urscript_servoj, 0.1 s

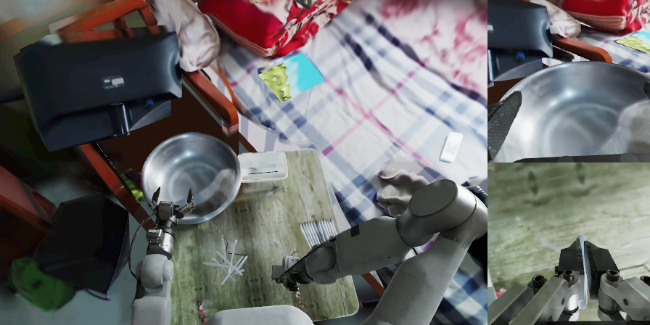R joints 45 53 -129 127 73 -19 9, 242 -120 87, 4 26 -97, 99 -13 0, 7. L joints 77 -78 -30 -114 -12 22 4, 540 215 228, 95 -13 -28, -13 -99 3, 100. Camera 75 16 1336, 44 -3 -90, -6 -100 0
servoj([0.7785, 0.9221, -2.2582, 2.2102, 1.2749, -0.3265, 0.1653]) # right
rq_move(237) # right
servoj([1.3483, -1.3632, -0.5262, -1.9964, -0.2172, 0.3852, 0.0615]) # left
rq_move(0) # left

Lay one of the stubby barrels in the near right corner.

servoj([0.8231, 0.8381, -2.3587, 2.2398, 1.2216, -0.3031, 0.1713]) # right
rq_move(255) # right
